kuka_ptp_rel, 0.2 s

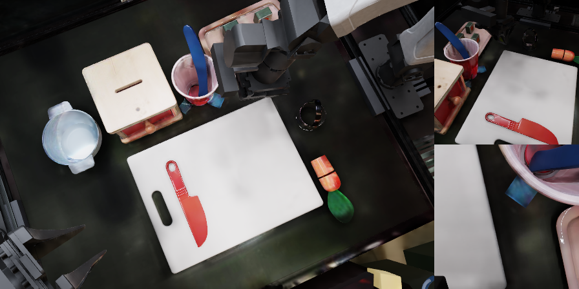R joints -14 94 62 -45 -1 -4, 73 -190 66, 3 22 -97, 98 -19 -1, 34. L joints -42 65 64 -50 -50 -43, -90 202 246, 30 -82 -49, -94 -35 1, 45. Camera -117 14 735, 17 -8 -98, -40 -92 0

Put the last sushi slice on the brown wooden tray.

R: PTP_REL {A1 -7.30, A2 -1.21, A3 -1.55, A4 0.03, A5 2.44, A6 8.84}
R: GRIP(0.0)
L: GRIP(44.4)
